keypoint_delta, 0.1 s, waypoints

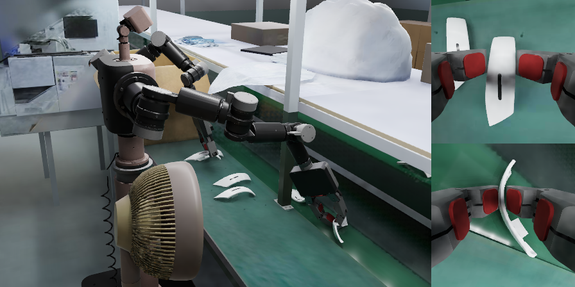R 449 855 1481, 49 87 2, 71 -38 -60, 11. L -18 803 2037, 26 94 23, 32 15 -94, 12. Camera 867, 0 34 94, 100 0 0

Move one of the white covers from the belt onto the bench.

R499499501502498498497501506 L500500499496498513504502490
